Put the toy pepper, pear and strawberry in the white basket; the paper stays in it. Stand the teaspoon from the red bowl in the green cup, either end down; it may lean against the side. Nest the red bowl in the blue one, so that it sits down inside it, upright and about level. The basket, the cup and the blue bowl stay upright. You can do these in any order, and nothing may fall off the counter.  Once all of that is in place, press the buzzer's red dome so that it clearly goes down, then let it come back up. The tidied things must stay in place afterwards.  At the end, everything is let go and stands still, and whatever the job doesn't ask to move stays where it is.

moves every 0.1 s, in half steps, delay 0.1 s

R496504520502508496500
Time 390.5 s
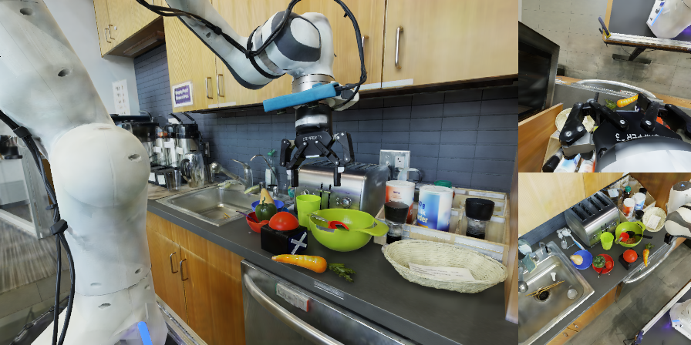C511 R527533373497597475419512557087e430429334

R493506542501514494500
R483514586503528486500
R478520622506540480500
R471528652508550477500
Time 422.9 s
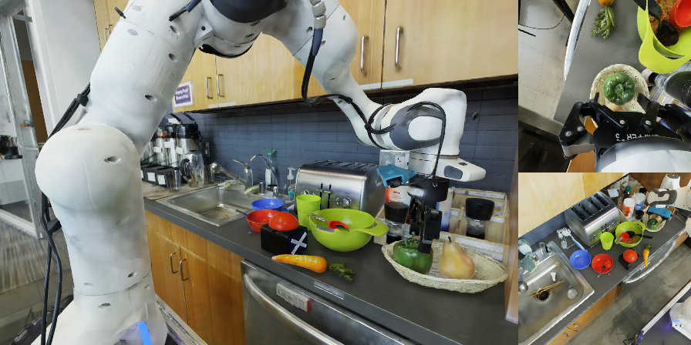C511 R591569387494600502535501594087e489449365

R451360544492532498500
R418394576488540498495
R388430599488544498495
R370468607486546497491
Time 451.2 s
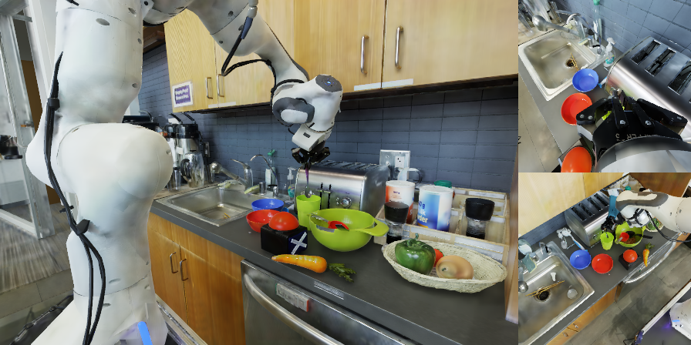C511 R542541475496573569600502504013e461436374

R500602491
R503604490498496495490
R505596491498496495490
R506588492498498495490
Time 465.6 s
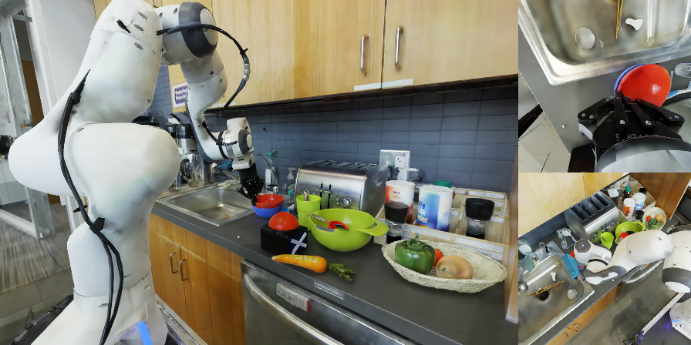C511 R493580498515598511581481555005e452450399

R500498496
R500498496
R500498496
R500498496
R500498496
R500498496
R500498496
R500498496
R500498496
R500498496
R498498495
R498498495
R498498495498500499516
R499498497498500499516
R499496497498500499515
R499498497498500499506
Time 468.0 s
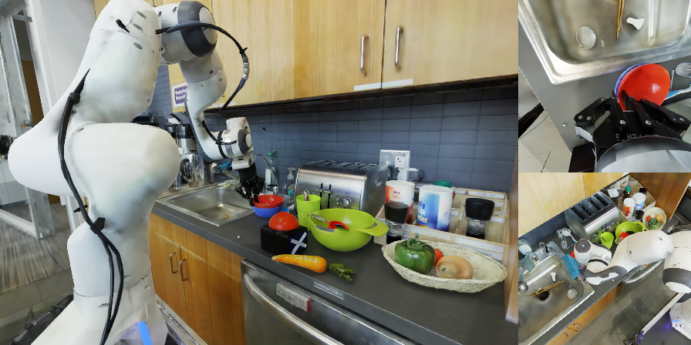C511 R493580498515598511581482556021e452449399

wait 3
R498476499
R493452496
R502432462499500502500
R511420429498500504500
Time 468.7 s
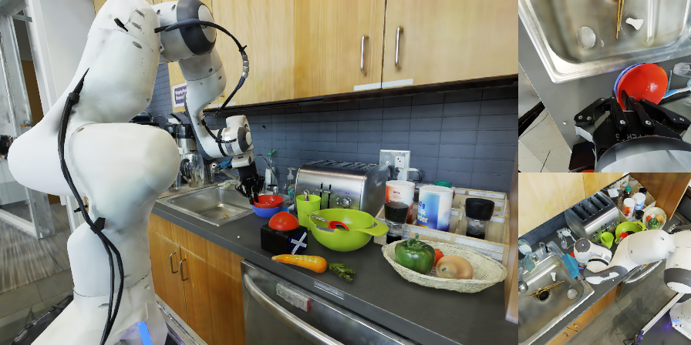C511 R493577497515598510581482556021e452448397

R527432383496498507500
R539446351494496511500
R544458333493496512492
R544464329495496513492
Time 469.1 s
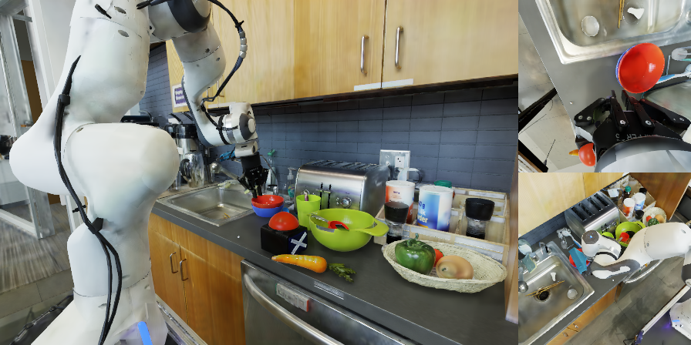C511 R498567483514599507581485556020e451440386

R539464330497496514485
R534462335498494517492
R532462343499494515490
R532462351499496515500
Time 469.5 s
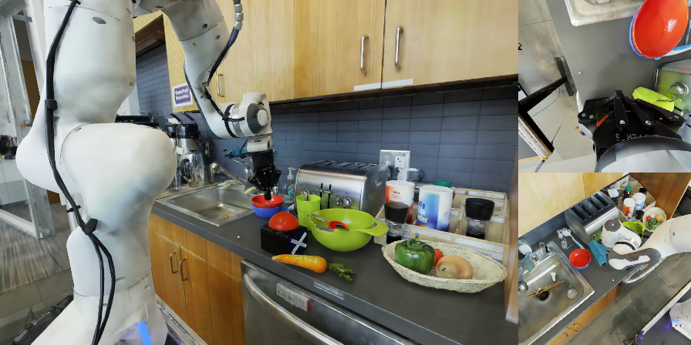C511 R507563457508600502581492557004e452433370

R527466369500496513500
R523468385501496512500
R519474410502496510500
R516478427502496508500
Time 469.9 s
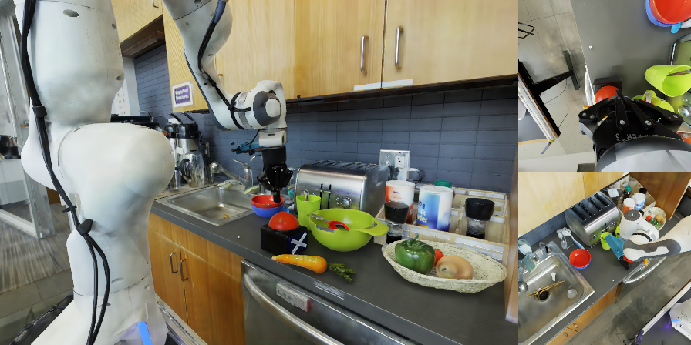C511 R513558435502600499581499558001e449429356

R511482449503496506500
R510486464
R508490481
R506494494
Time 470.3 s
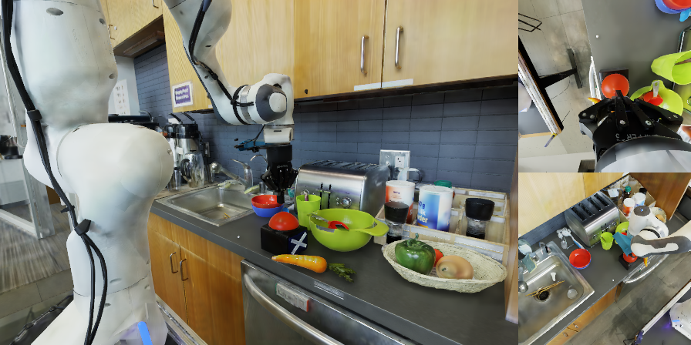C511 R514556428500600499581500559001e448429351

R504496500
R506496501
R508496502
R507494504
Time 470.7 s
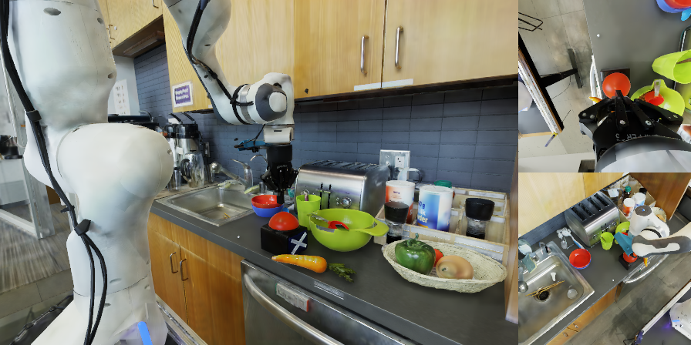C511 R514556427500600499581501559001e448429350

R507494504
R504496505
R503498506
R501498507
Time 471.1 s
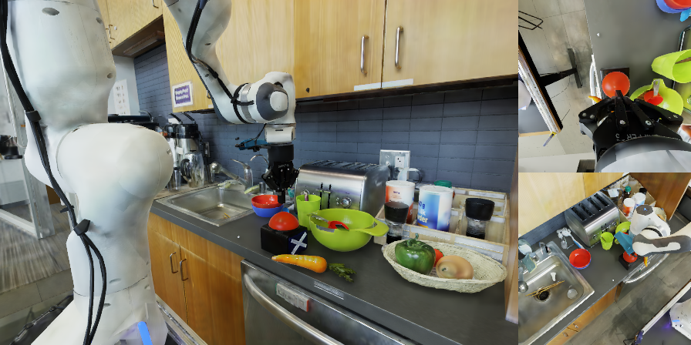C511 R515556427500600500580500560001e448429350

R501500507
R502500505
R503500504
R505500503
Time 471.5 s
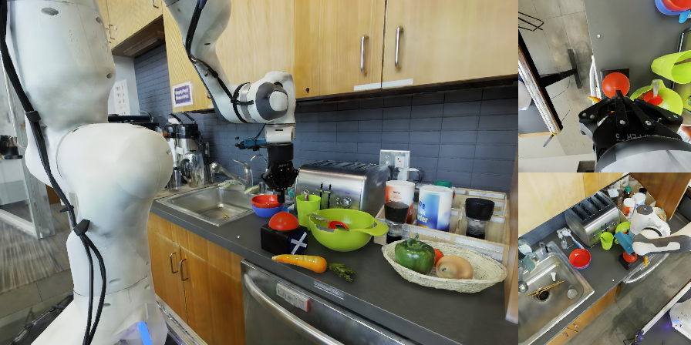C511 R514555427499600500580500560001e448429350

R504500502
R504502502
hold
hold
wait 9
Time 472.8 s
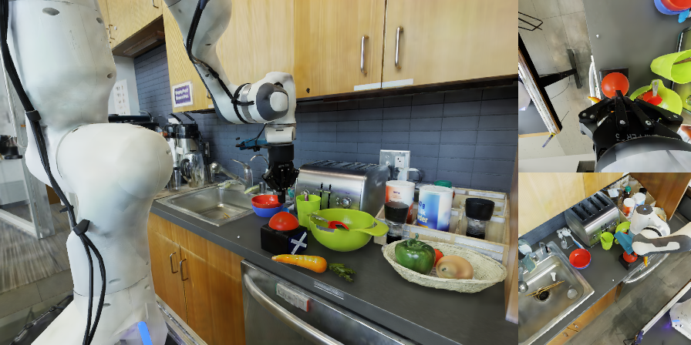C511 R515556427500600500580500560001e448429350

hold
R502518501
R503536499
R504546497
R501550494
R499546493
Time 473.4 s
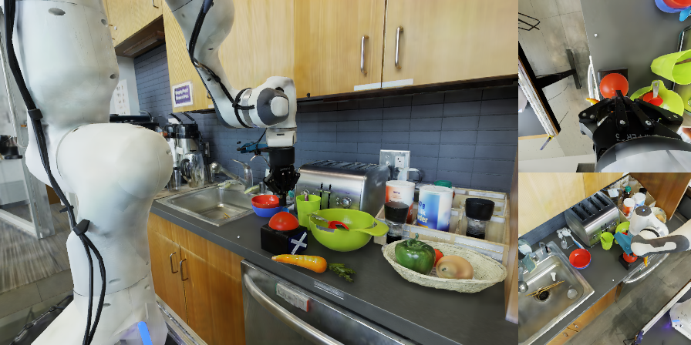C511 R516559428500600501580500559001e449429353

R498540492
R495534493
R495532493
R495524493
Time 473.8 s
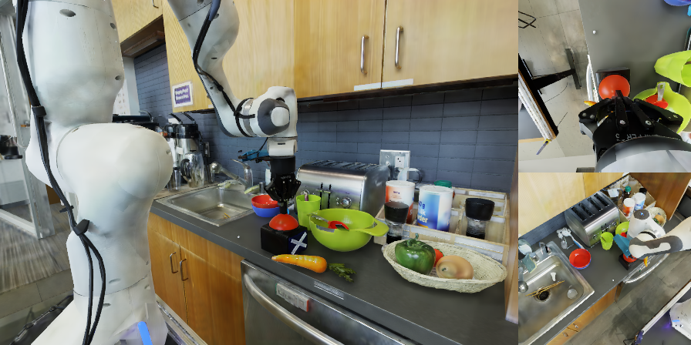C511 R516564428500600500580500559001e451430357

R494520490
R492520489
R492520489
R493520487
R493520487
R493520487
R493520487
R493498487
R493476487
R491462486497500501514
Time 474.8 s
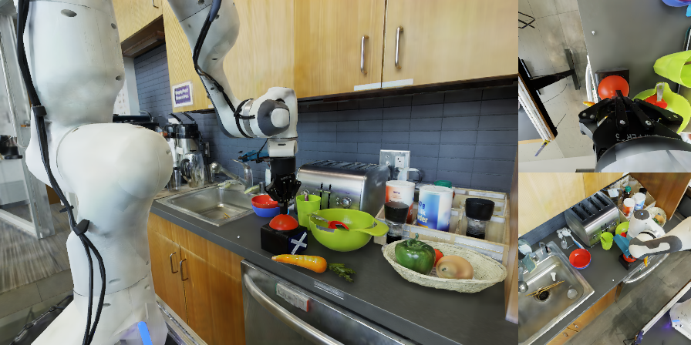C511 R516564429500600501580499559001e451430357

R490448485497500501505
R487446482497500501519
R486446479497500501511
R486448475496500500532
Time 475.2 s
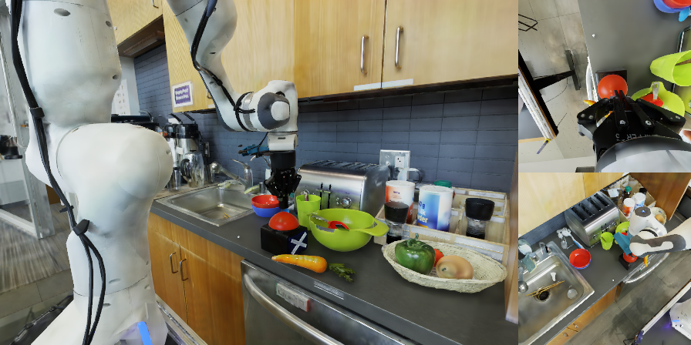C511 R516560429500600502580499559013e450429354

R485450474496500500522
R486450472494500499532
R486450472494500499522
R487452473494502499532
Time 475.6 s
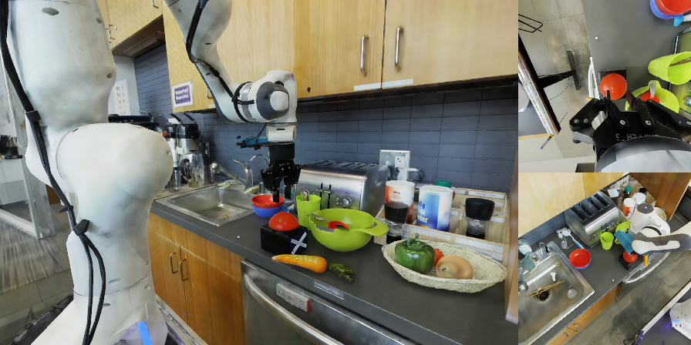C511 R515553428499600502580499560052e447428349

R486452475494502499523
R486454475494502499527
R488458476495502497518
R490468476495504497510
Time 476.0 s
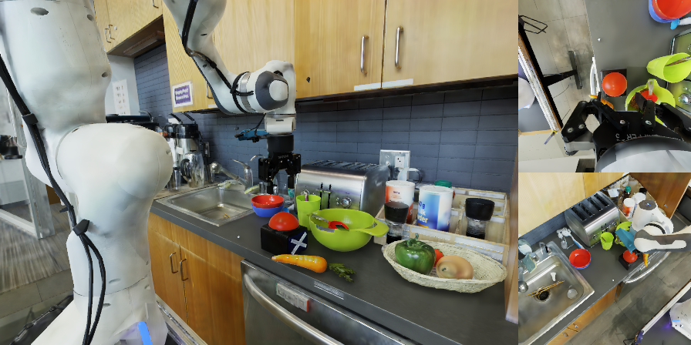C511 R514548427499600503579499561082e445428345

R492478477495504497500
R492486477494504499500
R491492479494502499500
R493492480494502499500
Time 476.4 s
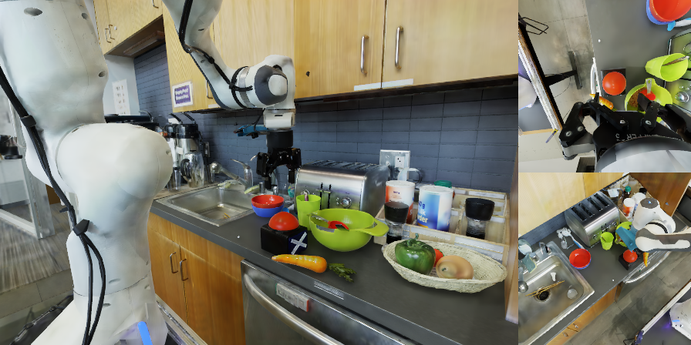C511 R514546427499600503580499560087e444428343

R493492480494502499500
R493492483494502499500
R495494488
R497496494
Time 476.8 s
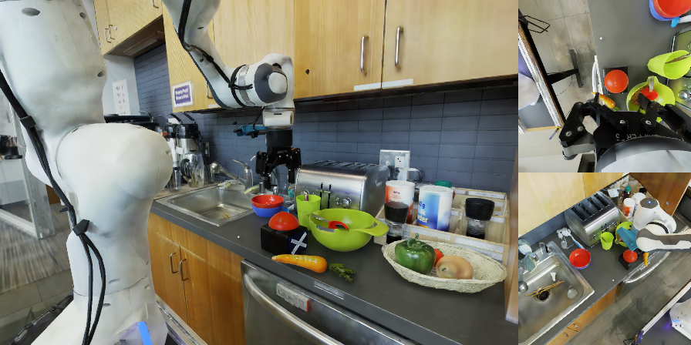C511 R513545425499600500580500560087e444428342

R496500498
R498504499
R498504499
R498504499
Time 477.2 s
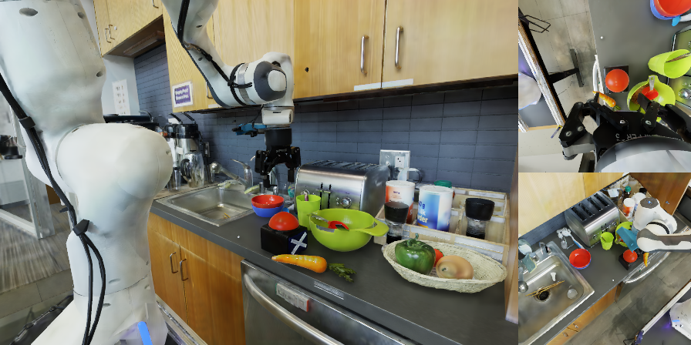C511 R513545425499600500580501560087e443428341

hold
hold
hold
hold
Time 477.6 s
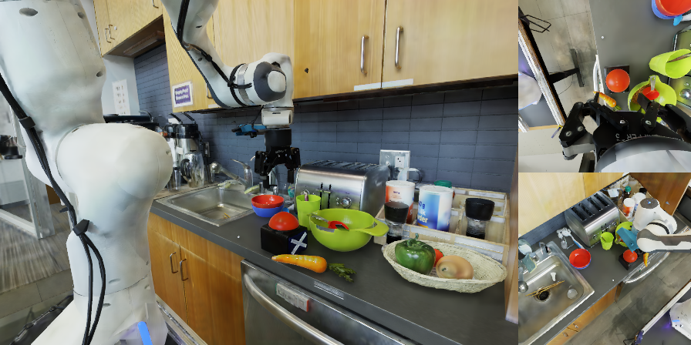C511 R513545424499600499580501560087e443428341

hold
hold
hold
hold
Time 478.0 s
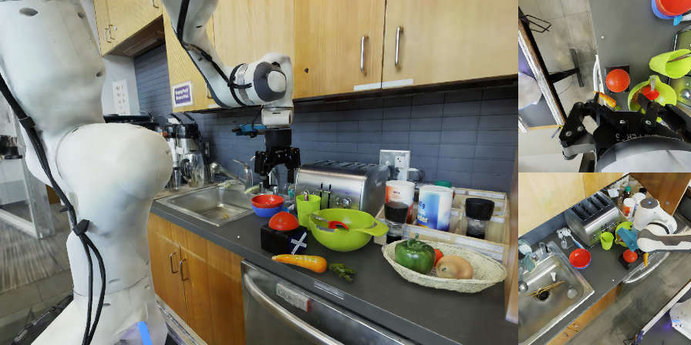C511 R513545424499600499580501560087e443428341

hold
hold
hold
hold
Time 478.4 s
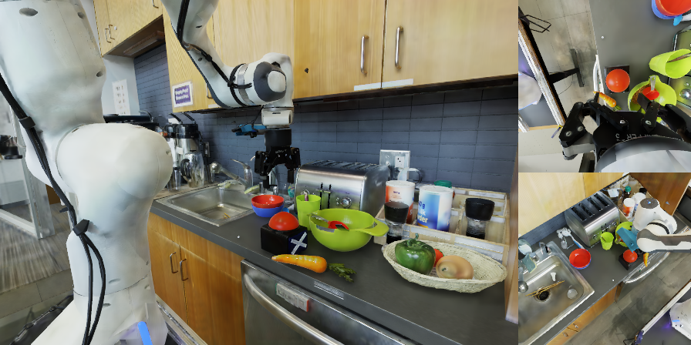C511 R513545424499600499580501560087e443428341

hold
hold
hold
hold
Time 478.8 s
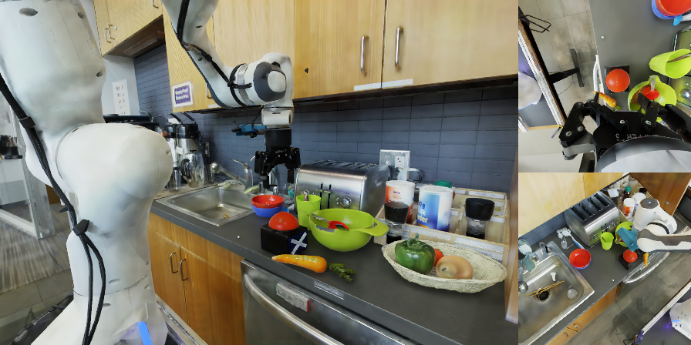C511 R513545424499600499580501560087e443428341

done
